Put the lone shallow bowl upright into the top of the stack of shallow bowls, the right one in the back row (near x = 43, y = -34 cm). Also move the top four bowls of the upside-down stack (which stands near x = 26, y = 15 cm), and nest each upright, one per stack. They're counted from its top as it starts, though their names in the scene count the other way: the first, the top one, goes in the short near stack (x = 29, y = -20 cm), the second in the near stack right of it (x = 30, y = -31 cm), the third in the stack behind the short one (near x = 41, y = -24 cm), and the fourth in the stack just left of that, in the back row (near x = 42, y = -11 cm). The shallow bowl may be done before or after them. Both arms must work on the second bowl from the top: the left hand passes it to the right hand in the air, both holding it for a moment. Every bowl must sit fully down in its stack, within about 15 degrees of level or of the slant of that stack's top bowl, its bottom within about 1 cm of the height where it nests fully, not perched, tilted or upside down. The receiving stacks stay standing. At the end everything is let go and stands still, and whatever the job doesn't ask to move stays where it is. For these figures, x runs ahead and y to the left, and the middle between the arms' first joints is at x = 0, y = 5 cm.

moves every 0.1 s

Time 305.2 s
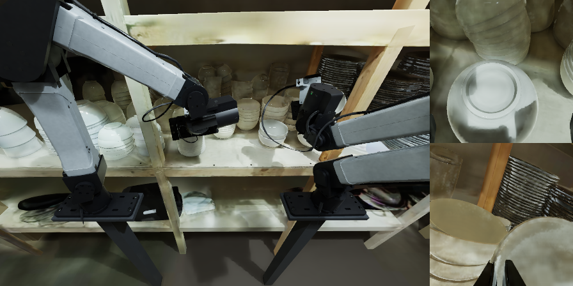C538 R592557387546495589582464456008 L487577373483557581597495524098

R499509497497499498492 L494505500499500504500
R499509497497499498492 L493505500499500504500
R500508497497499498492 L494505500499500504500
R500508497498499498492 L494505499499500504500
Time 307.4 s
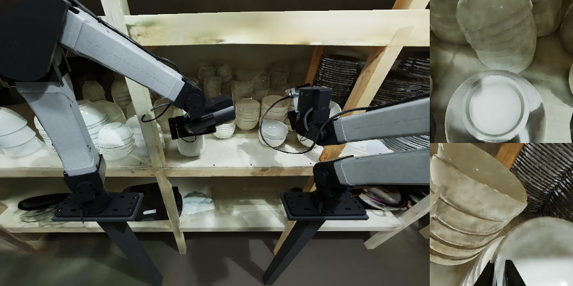C538 R592568386545518587580449469008 L485579378481556581597496525098

R497487507495499504492 L491512510498502504500
R498487506494500504492 L492512506498502504500
R500483505495500505492 L494511503498502504500
R502483505497501505492 L495511500498502503500
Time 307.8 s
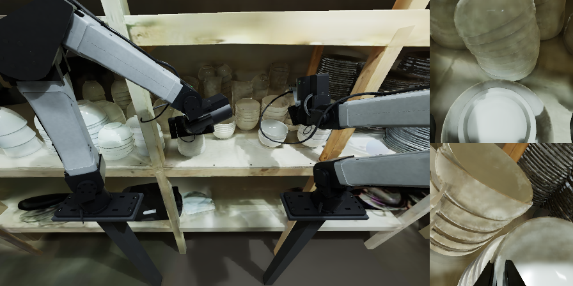C538 R592566387545530584581447476008 L484581381481555581597497525098

R504486505497501505492 L496511499497501503500
R505494506496501505492 L496511498497501502500
R505500507495501505492 L496511498498501502500
R504504507495500504492 L497511498
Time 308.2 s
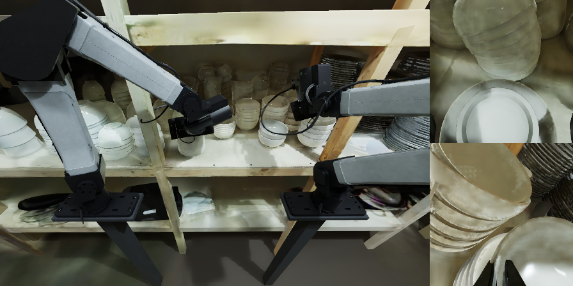C538 R594566388545538581583448478008 L484582381481555581597498524098

R502506507495500504492 L496512498498501502500
R502505507495500503492 L496511499
R502505507495500503492 L496511499
R502505506496501503492 L496511499
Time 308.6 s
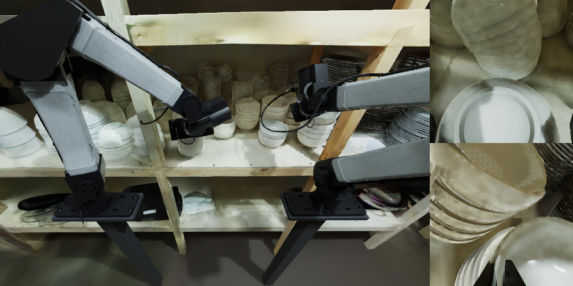C538 R595570389544546577584449483008 L484583381481555581597498524098

R502505506496501503492 L496512498
R502502505498501502492 L496510498497500501500
R502501505499501502492 L496510498
R502501504499501502492 L496510498
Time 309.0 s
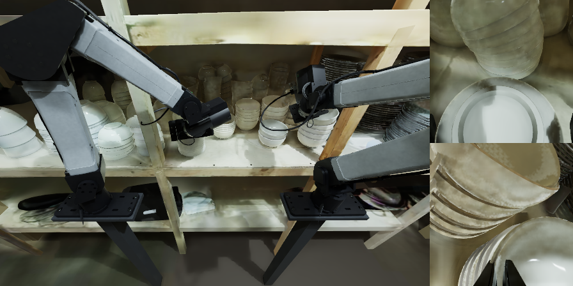C538 R595573390543551575585450486008 L483584381481555581597498525098

R503501504498501502492 L497510498
R504502504498501502492 L497511498
R504502505498502502492 L497512498
R503501505 L497512497497501501500
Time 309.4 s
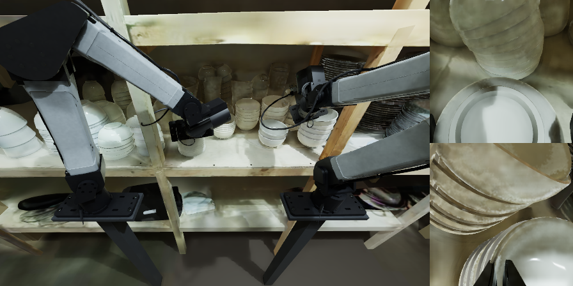C538 R596575391542555572586451487008 L483585382481555581597497525098

R502498504 L496510497497501502500
R502496503 L496509497497501502500
R503495503 L497509497
R503495503 L497509497
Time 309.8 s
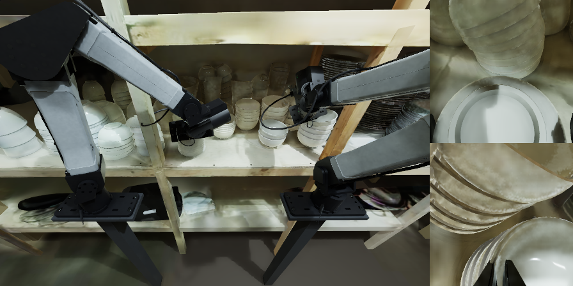C538 R596576391542556572586451488008 L483585382480555581597498525098

R503495503 L497508497
R503495503 L497508497
R503495503 L497508497
R502495502 L497507497
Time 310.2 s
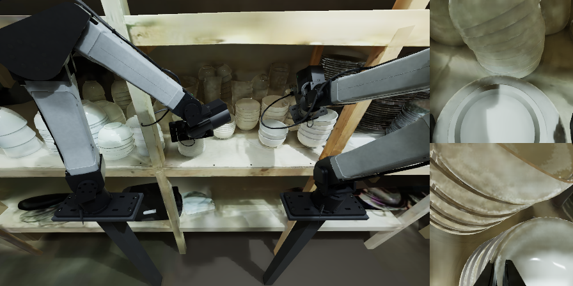C538 R596576391542556572586451487008 L483585382480555581597498525098

R501496502 L497508497
R501497501 L497508497
R501497501 L497507497
R501497501 L497508497
R501497501 L497508497
R501497501 L497508497
R501497501 L497508497
R501498501 L497508497
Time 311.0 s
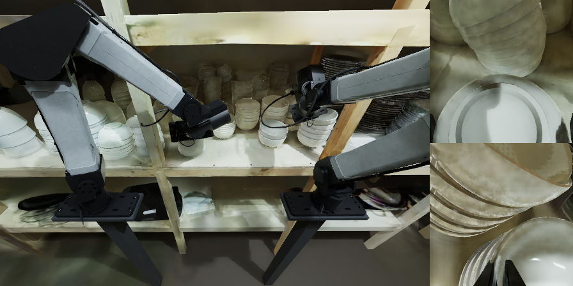C538 R596575391542555572586452487008 L483586381480556581597499524098

L498506498
L499504499
L500502499
hold
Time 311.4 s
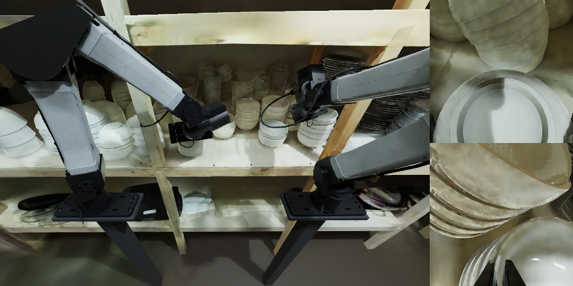C538 R596575392542555572586452486008 L483587381480557580597500524098

hold
R501500499499501499516 L500501499500500500462
R500500499499500499516 L500501499500500500462
R500500499499500500512 L498501499500500500474
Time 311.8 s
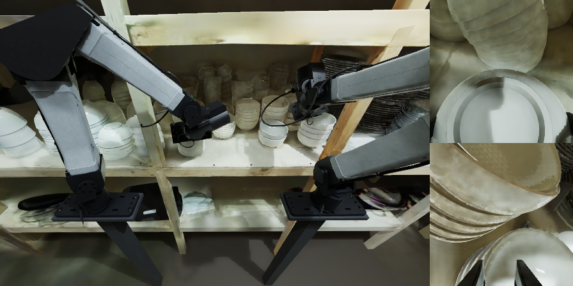C538 R597573392544553572586451484023 L483587381481557580597499524087

R498506498 L499501499500500500474
R497507497 L498501499500500500474
R497508497497498501500
R497508497497498501500 L498501499
R497508497497498501500 L498501499
R497508497497498501500 L499501499
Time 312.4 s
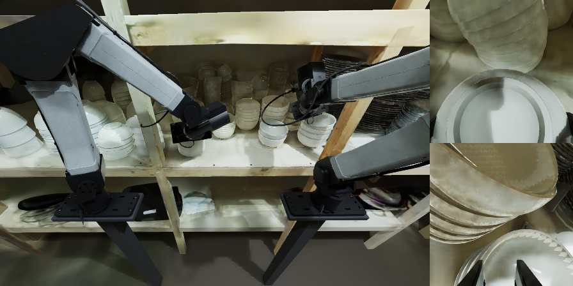C538 R597573392544553572585451484023 L483587381481556580597499524087

R497508497497498501500
R497508497497498501500
R497508497498498501500
R497507497
R498507497
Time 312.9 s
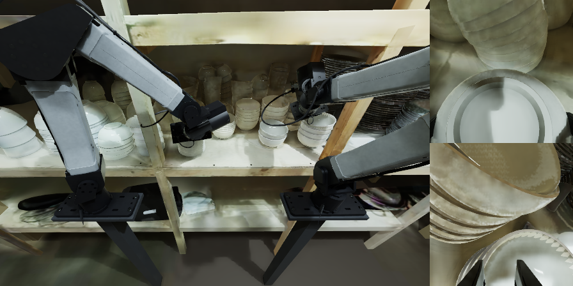C538 R597573392544553573586451484023 L483587381481556580597499524087

R498507497
R498507497
R499507497
R499507497
R499507497
R499507497
R499506497
R499506497
R500506497
R500506497
R500506497
R500506497
R500506496
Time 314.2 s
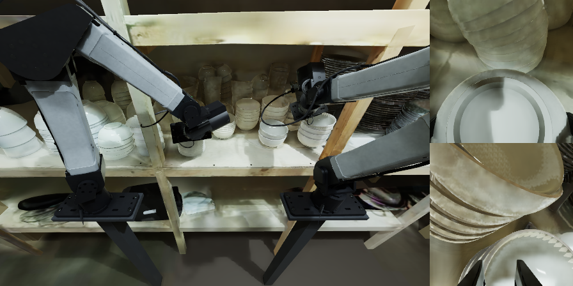C538 R596573392543554573586452485023 L483587381481556580597499524087

R500505497
R500505497
R500504497
R500504497
R497494492502500499517 L502495500
R494484487506500498517 L505489502
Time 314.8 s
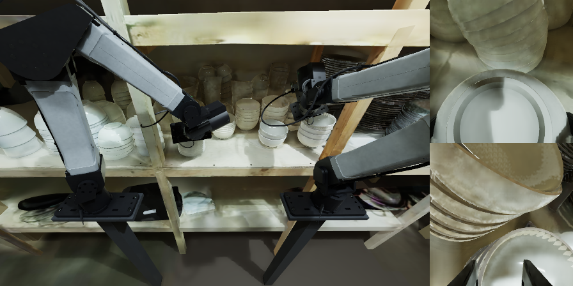C538 R596572391542553573586452485035 L483587381481557580597499524087

R481487484510499505508 L509474503
R469496485512499512500 L511461505
R477506488508500512500 L512462507503500497490
R480508489506501514500 L515452509509500495490
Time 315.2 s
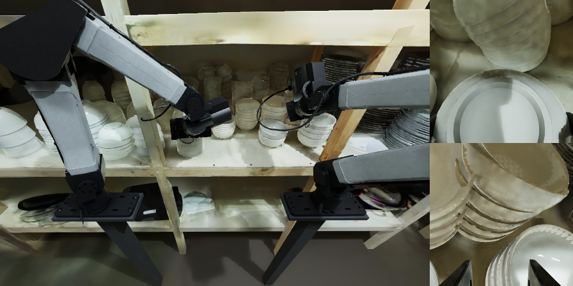C538 R587570388534549580591461485039 L482584380477560577597506524087

R479506489506501516500 L516441511514500495490
R478505490506500516500 L516436512517500495490
R476504489506499520500 L522437507518500486490
R473504488505498523500 L526442501517501479490
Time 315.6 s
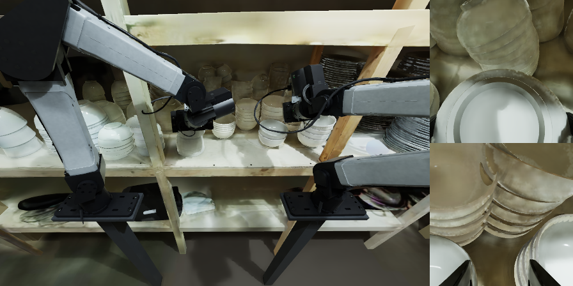C538 R580570385525548584596477485039 L485576380480557580597502523087

R470502487505497526500 L528447497515500473490
R469501487504497528500 L529450496514499469490
R470500487502497529500 L527458495512499469490
R470498487501496530500 L525466493509499469490
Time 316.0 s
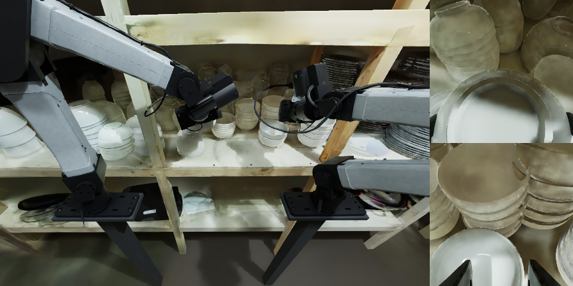C538 R572569381508548587599503488039 L494567379497552586594473520087

R470497487500496530500 L522475492507499470490
R469494488500495530500 L521480492505499471490
R468493487500495530500 L521482492504499471490
R468493487499495529500 L521482491504499470490
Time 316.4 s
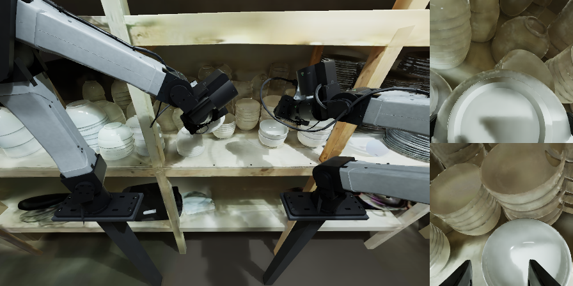C538 R563565378490546588594532494039 L501567376511548587583447518087

R469492486498495529500 L520481491503499469490
R471493485497495529500 L519480490503500470490
R472491484497495529500 L518479490502500470490
R473491484497494529500 L518479490502500470490
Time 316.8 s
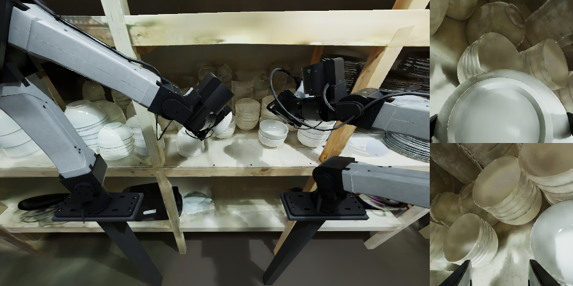C538 R554561373472540587582558499039 L506567373525542587565425517087

R474491484496494529500 L518479490501499469490
R475491484496494529500 L518480489500499469490
R475488484496493529500 L518480489500500469490
R476488484496493528500 L517481489499500470490
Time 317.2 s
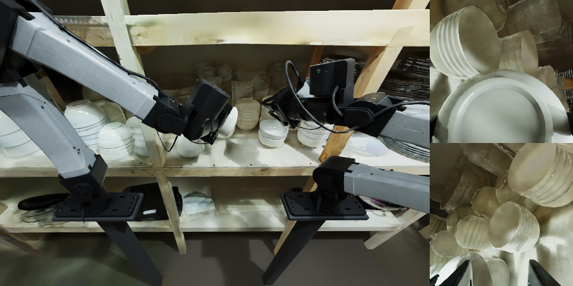C538 R547556369456531585562578503039 L512566370537532587540410517087

R483494488496495520500 L512483492499500479490
R485495489495495518500 L512484493499500481490
R487495490496495517500 L513482493500500480490
R486493489497495517500 L514484492500500480490
